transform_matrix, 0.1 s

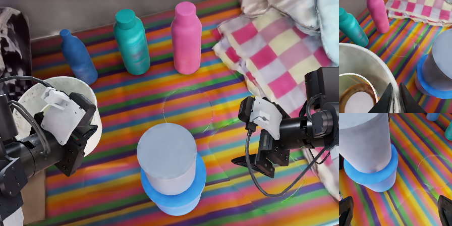R 252 -102 296, 17 74 -65, 97 -24 -1, 97. L 238 195 381, 66 -41 -63, -60 -79 -12, 8. Camera 1 0 880, 47 8 -88, 3 -100 -7
right matrix: 0.163 0.972 0.171 0.252 0.627 -0.236 0.743 -0.102 0.762 -0.013 -0.647 0.296; gripper: 0.097
left matrix: 0.452 -0.601 0.659 0.238 -0.457 -0.791 -0.407 0.195 0.766 -0.117 -0.632 0.381; gripper: 0.008

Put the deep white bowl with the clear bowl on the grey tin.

right gripper: 0.098
left matrix: 0.441 -0.592 0.675 0.233 -0.457 -0.795 -0.398 0.157 0.772 -0.133 -0.621 0.436; gripper: 0.000
